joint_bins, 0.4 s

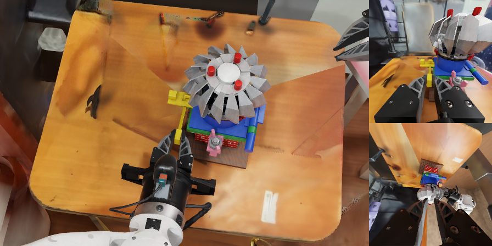R joints 4 -56 -60 -39 -85 33 -82, 491 -225 262, -7 76 -64, -100 -9 1, 16. L joints 55 -58 10 -94 -52 -20 63, 410 23 111, 92 -21 -34, -22 -98 1, 10. Camera 95 19 924, 39 -1 -92, -2 -100 0

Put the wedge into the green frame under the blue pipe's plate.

128 128 128 128 128 128 128 48 127 127 127 132 127 127 124 0
